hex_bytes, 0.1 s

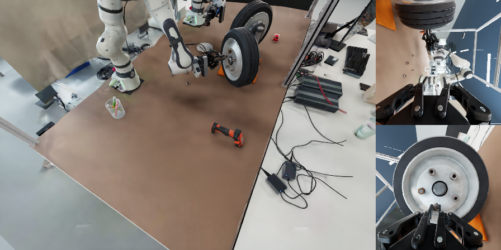R 210 667 978, 96 0 29, 7 97 -25, 20. L 108 601 1330, -47 0 -88, 0 -100 0, 46. Camera 863, -2 83 56, 100 2 0

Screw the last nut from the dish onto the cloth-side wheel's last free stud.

800800800804803A8DFF7800800800800800800792
